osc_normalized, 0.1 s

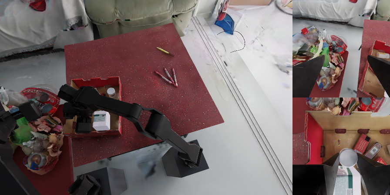R 307 204 95, 11 39 -92, 98 -21 3, 29. L 304 384 285, 72 24 -65, 25 -97 -8, 86. Camera -8 -15 802, 42 -12 -90, -28 -96 -1

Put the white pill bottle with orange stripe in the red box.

[-0.001, -0.001, -0.053, -0.028, 0.018, 0.003, 0.57, 0.000, 0.000, 0.000, 0.000, 0.000, 0.000, -1.00]
